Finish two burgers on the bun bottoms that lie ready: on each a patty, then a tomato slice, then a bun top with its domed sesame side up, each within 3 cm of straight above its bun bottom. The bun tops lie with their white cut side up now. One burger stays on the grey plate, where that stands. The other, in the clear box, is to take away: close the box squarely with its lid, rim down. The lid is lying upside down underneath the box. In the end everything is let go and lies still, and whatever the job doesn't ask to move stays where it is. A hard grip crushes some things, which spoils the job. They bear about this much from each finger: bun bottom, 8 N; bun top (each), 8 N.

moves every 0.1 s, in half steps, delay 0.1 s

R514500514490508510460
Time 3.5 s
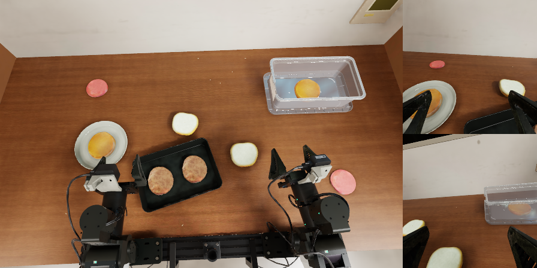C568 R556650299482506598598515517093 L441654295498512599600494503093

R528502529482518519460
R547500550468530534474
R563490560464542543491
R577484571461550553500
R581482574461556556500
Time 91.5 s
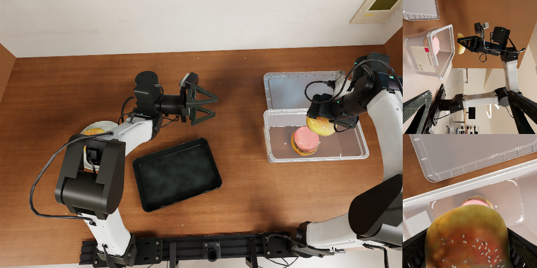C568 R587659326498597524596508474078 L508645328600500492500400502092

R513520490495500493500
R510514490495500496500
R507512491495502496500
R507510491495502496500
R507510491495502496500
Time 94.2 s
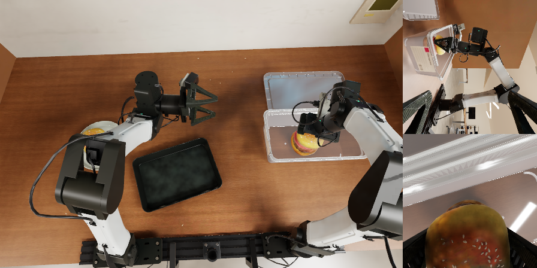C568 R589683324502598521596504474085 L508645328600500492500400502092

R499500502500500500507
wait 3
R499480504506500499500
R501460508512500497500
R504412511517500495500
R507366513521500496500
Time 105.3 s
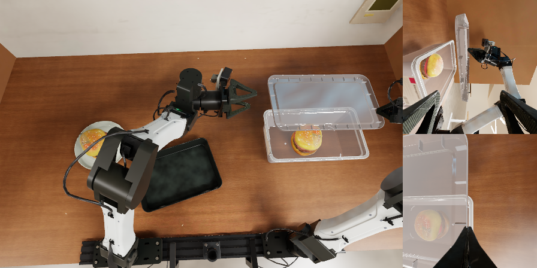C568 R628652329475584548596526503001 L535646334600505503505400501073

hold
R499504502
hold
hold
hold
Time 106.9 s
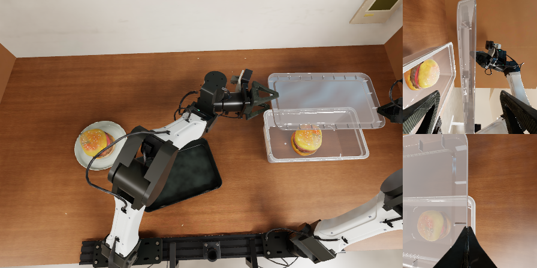C568 R628651328475583549596527503001 L551648334600505505505400499073

L498500503
hold
L499500502500500500460
L499500502500500500460
L499500502500500500460
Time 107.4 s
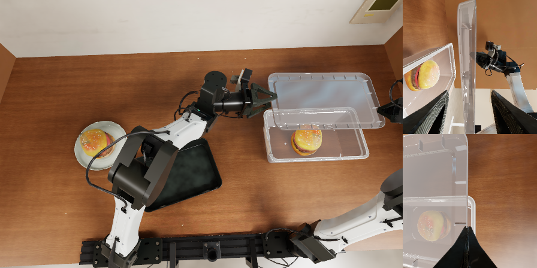C568 R628651328475583549596527503001 L551648334600505505505400499034

L499500502500500500467
L499500502500500500479
L499500502500500500486
L499500502500500500487
L500500500500500500487
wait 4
R501502498498500499523
R501502498498500499523
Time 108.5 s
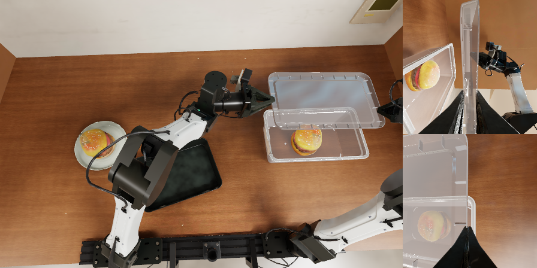C568 R628651329475583549596527503005 L551648335600505505505400499015

R501500498498500499514
L500494500
L498494499
L498494499
L500494500
L500494500
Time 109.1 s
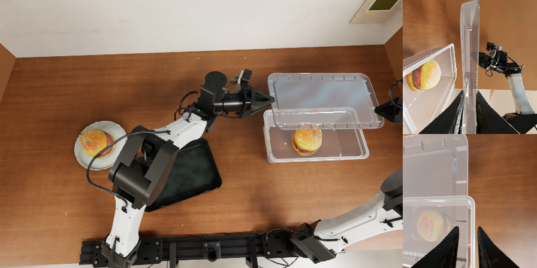C568 R628651328475584549596527503023 L551648335600506505506400500015

R505484491 L498494499
R508470483 L500494500
R521444473 L500494500
R533428465507498495500 L500496500
R521436458507502491540 L500496500
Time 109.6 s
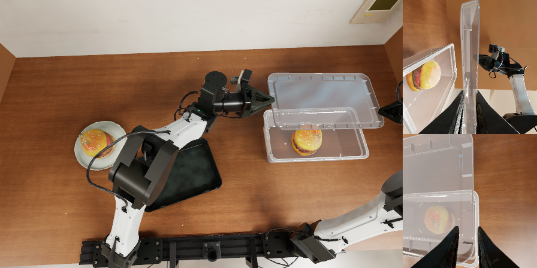C568 R628644323474584547596529501023 L551648335600506505506400500015

R502454456509504489540 L500496500
R456462433508512486540 L500496500
R430454411513520477530 L500496500
R410448391513528474518 L500496500
R406452383513532477500 L500496500
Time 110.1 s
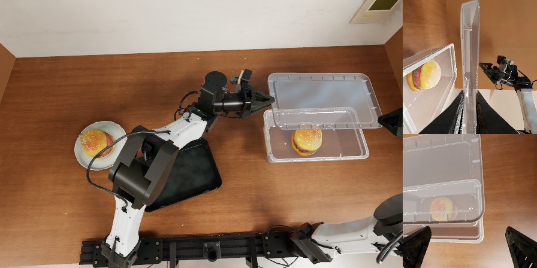C568 R619635308489583555599516496092 L551648335600506505506400500015

R411466387510534480500 L500496500
R421476394509536482500 L500496500
R440484415506532487500 L498496499
R456490433503528490500
R471500449501522496500
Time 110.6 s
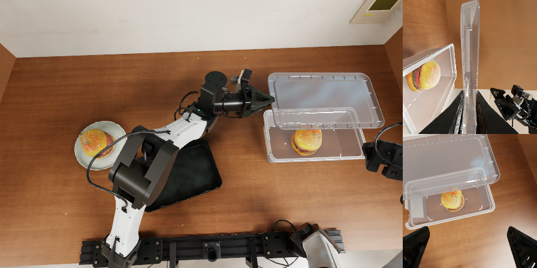C568 R601626289511577563598502480092 L551648335600506505506400499015

R478506457498520499500
R490508474497514500500
R500510487496510502500
R504512495496506505500
R504514498496504505500
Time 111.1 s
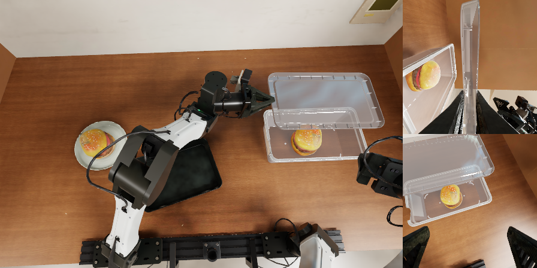C568 R597624282520575563596498472092 L551648335600506505506400499015

R504514498496502505500
R504514501496502505500
R504510501
R504508501
R503504500
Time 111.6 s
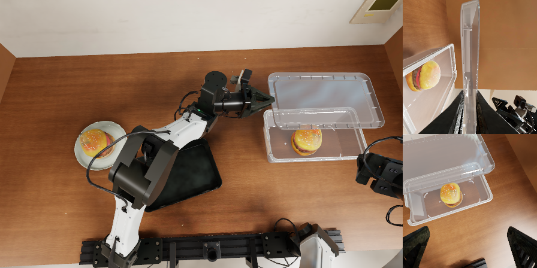C568 R597625282519576562596499471092 L551648335600506505506400499015

hold
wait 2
L501486493513500500490
L500474490526502500490
L499446482560502501490
L498424473587504505490
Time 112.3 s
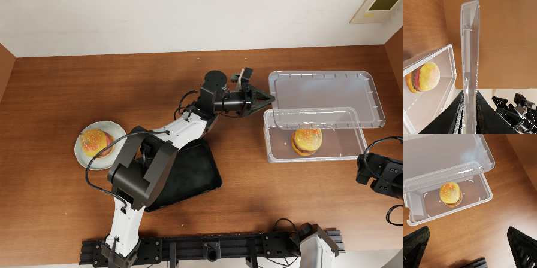C568 R597626282519576562596499471092 L551646334600505505505400492015

L500420467612504507490
L503424467627504506490
L505452474623504505490
L504476482615502506490
L503496490599500507490
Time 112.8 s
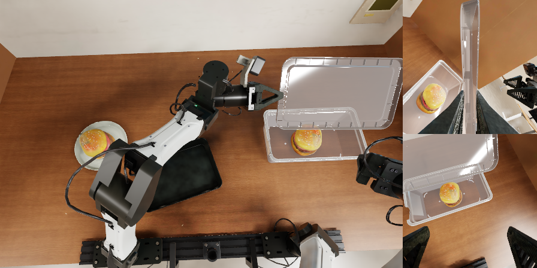C568 R597626282519576562596500470092 L550629328600503503505427432015

L503504492586500507490
L504508488595500506490
L504510485606502507490
L504512482617502506490
L504512482625502507490
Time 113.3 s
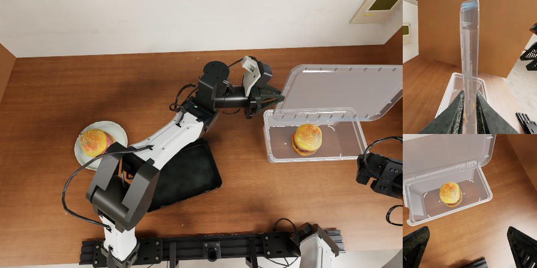C568 R597626282519576562596500470092 L550628326600503503504479402015

L502514484613500505490
L503516487602500504490
L501524488595500506490
L503532490592500506490
L505548484603500505490
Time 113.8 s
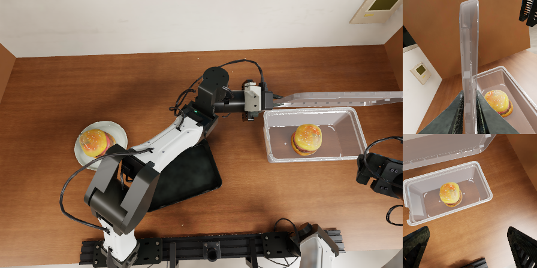C568 R597626282519576562596500470092 L550630323600503502501543410015

L505562481613500505490
L506592477615500506490
L505610478615500509490
L506626482599498510490
L508642486584496513490
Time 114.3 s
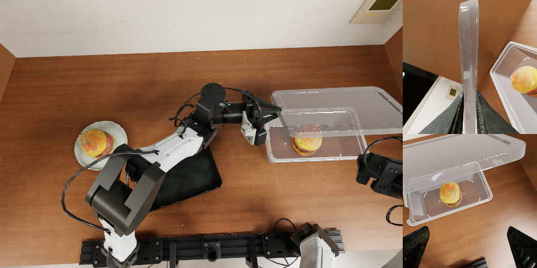C568 R597626282519576562596500470092 L550636318600498501502593464015

L509642492560496514490
L507634495543496513490
L504612498524496509490
L503600500508496509490
L503580500497496510490
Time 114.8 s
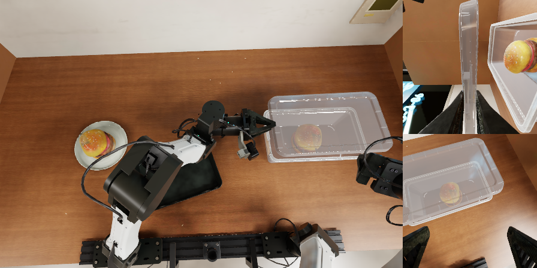C568 R597626282519576562596500470092 L550652316600499501501600502015

L503564500493496509490
L503554500492498507490
L503554500489498507490
L503554500489498507490
L503556500489498507490
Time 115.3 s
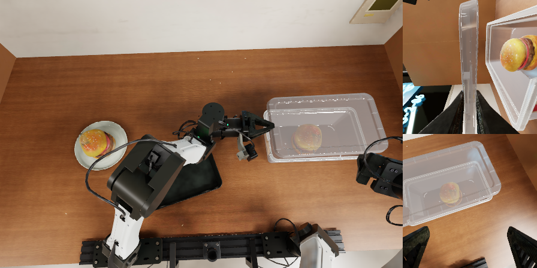C568 R597626282519576562596500470092 L550655316600500502500600504015

L503546500492498507490
L501526498495498503490
L501508498
hold
hold
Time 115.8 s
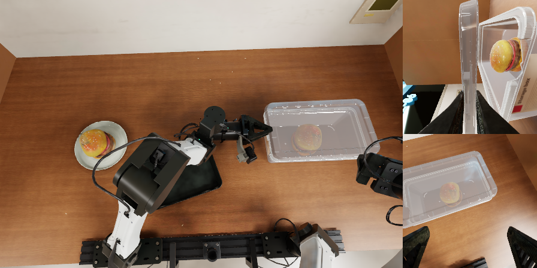C568 R597626282519576562596500470092 L551661316600503503497600500015

hold
hold
L504512501506504499490
L510522500511506499490
L512528501513508500490
L512518501515508497490
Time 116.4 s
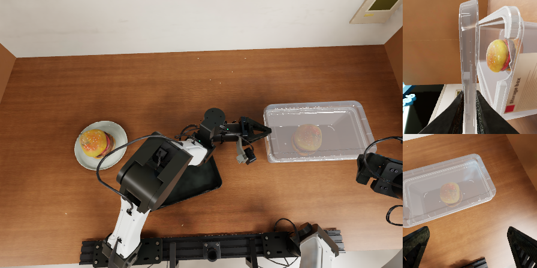C568 R597626282519576562596500471092 L551667316600504503496600501015

L510500503514508496490
L507504501510506497490
L506502499507506498490
L506502499506506499490
L506500499506506499490
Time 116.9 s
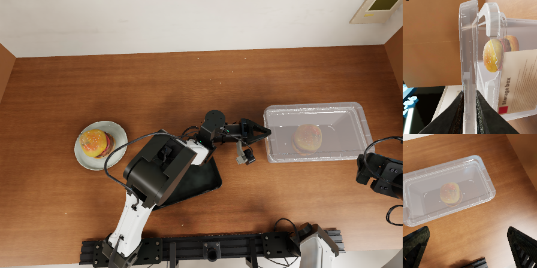C568 R597626282519576562596500471092 L552667317600502502498600505015

L506500499504504501490
L506500499504504501490
L506500499504504501490
L506500499
L502500497
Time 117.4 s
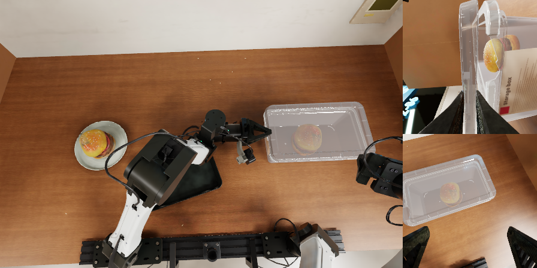C568 R597626282519576562596500471092 L552667317600502501498600507015

hold
hold
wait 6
L501496496
L501490496502504501490
L499490502
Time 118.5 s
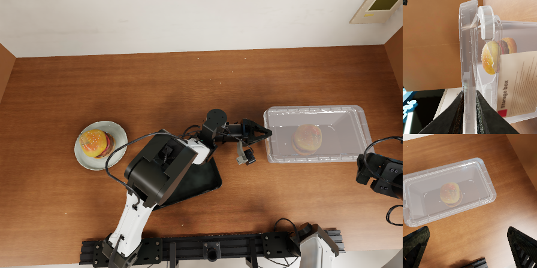C568 R597626282519576562596500471092 L553668316600503499497600507015

L498494506
L498496506
L498494506
L497496508
L497496508
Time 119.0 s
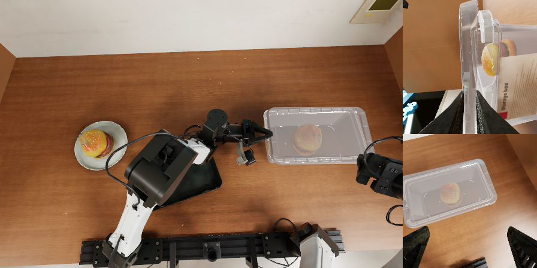C568 R597626282519576562596500471092 L553668315600503498497600508015

L497496508
L497496508
L497496508
L497496508
L497496508
L498496506
L499494504
L499496504
L500496503
L500496503
L500496503
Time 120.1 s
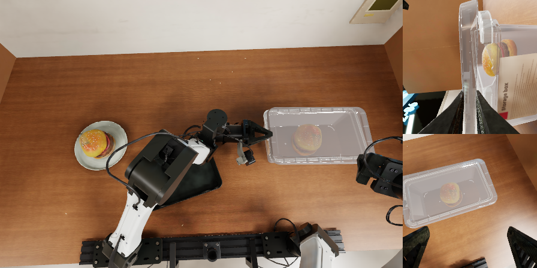C568 R597626282519576562596500471092 L553668315600503498497600508015

L500496503
L500496503
L500496503
L500496503
L500496503
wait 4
L496496505
L494496508500498500490
L490496513
L489494517500496500490
L487494520
L488494519500494500490
L490494513
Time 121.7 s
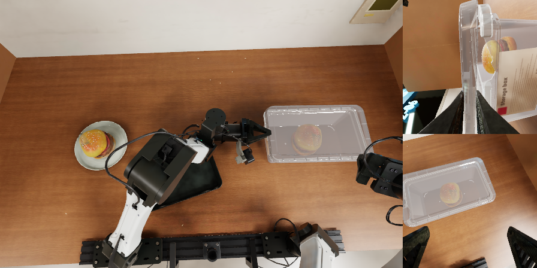C568 R597626282519576562596500471092 L552668317600503499497600508015

L493494509
L494494508
L494494508
L493494509
L494494508
L494494508
L494494508
L494494508
L495494506
L498494506
L498494506
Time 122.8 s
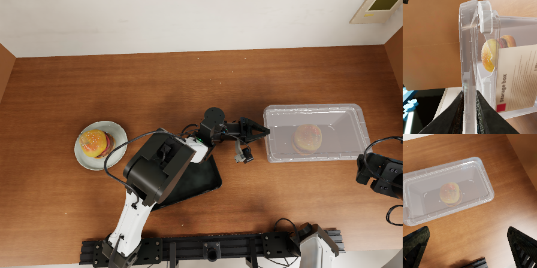C568 R597626282519576562596500471092 L551668317600503499497600507015

L499494504
L499494504
L500496503
L500496503
L502496501
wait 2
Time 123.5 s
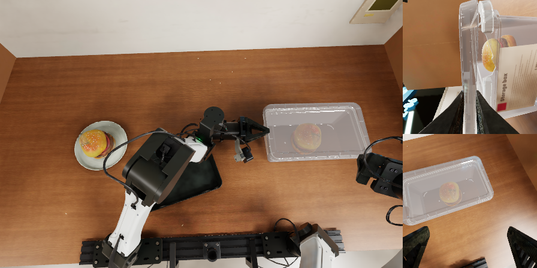C568 R597626282519576562596500471092 L551668318600503500497600507015

hold
hold
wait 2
L500500497500502500514
L500500497500502500514
L500500497500502500511
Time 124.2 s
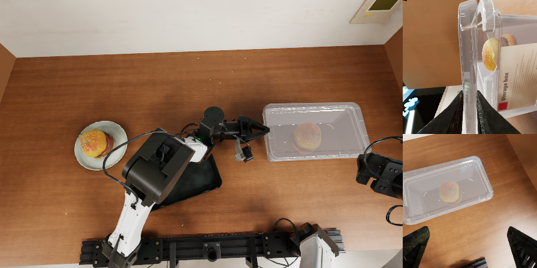C568 R597626282519576562596500471092 L551667319600503502497600508022

L502502491
L503502490
L503502490
L496502492
L489502491
L482504491
L476504491
L460506489
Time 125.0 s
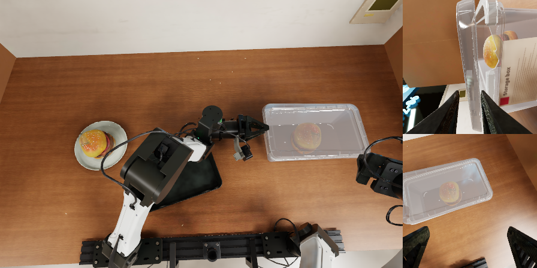C568 R597626282519576562596500471092 L549667320600503503497600508027

L447506489
L444492487499504502540
L448478485497506500540
L466474481497506500540
L478484480496508502527
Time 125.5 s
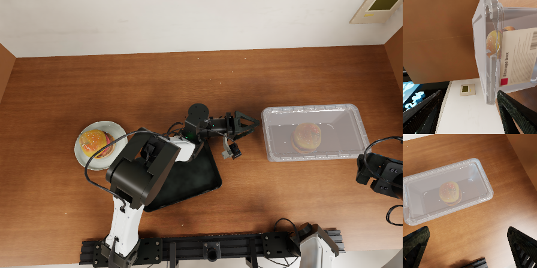C568 R597626282519576562596500471092 L539661321600501504498599511078

L489504481493506502515
L492516484492506504500
L494522485492504504500
L494520488492504504500
L494520488493504502500
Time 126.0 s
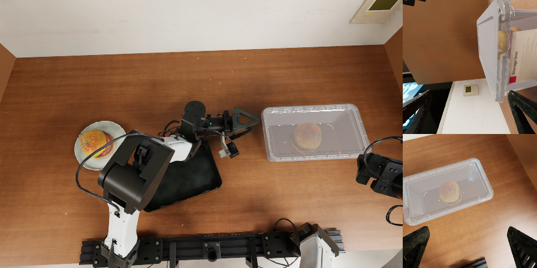C568 R597626282519576562596500471092 L538659320600501503498599510092

L494518488495504503500
L496516489495504503500
L498512493
L500506497
L498504499
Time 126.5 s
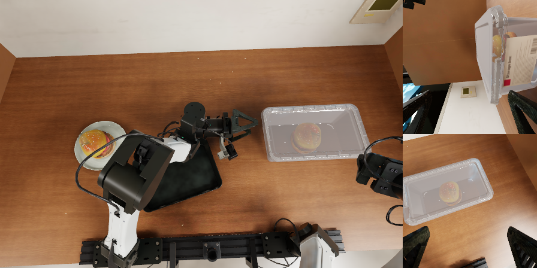C568 R597626282519576562596500471092 L538660318600502501497600508092

L500504500
hold
hold
hold
R507488508
R514476514
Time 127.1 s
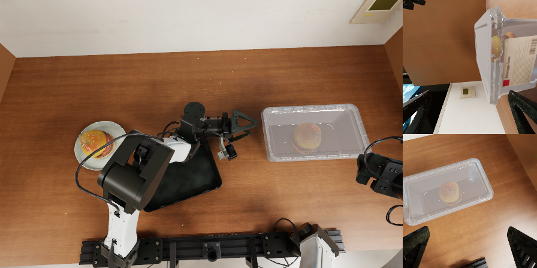C568 R597626282519576562596500471092 L538661318600503501497600508092

R529448531
R538428543
R546416549
R546416549
R539430541
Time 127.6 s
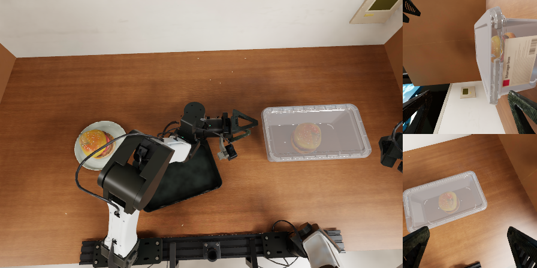C568 R605614289518577561596501471092 L538661318600503501497600508092

R531440532
R521454522
R518464519
R509480512
R503490505
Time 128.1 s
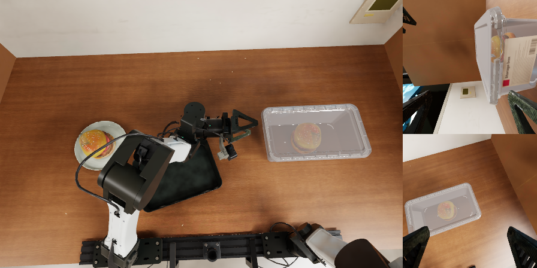C568 R611604296518577561596501471092 L538661318600503501497600508092

R499496502
R497496500
hold
hold
hold
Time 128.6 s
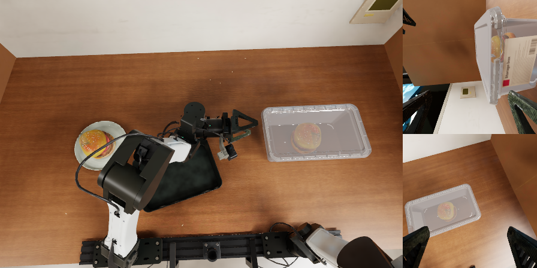C568 R611603296518577561596501470092 L538661318600503501497600508092

hold
hold
hold
hold
hold
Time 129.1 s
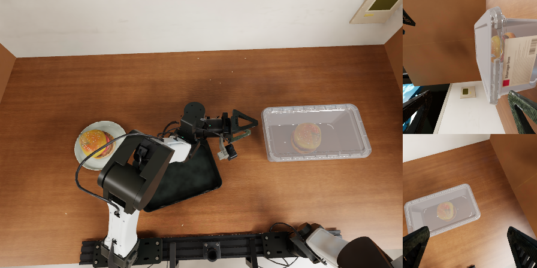C568 R611603296519577561595500470092 L538661318600503501497600508092

hold
hold
hold
hold
hold
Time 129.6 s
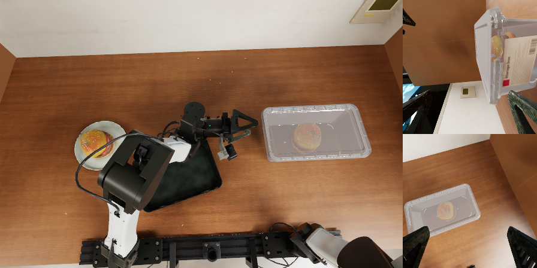C568 R611603296519577561595500470092 L538661318600503501497600508092

hold
hold
hold
hold
hold
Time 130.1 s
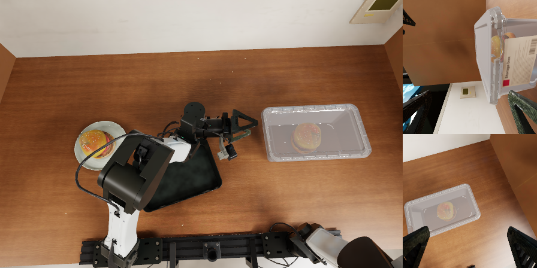C568 R611603296519577561595500470092 L538661318600503501497600508092

done
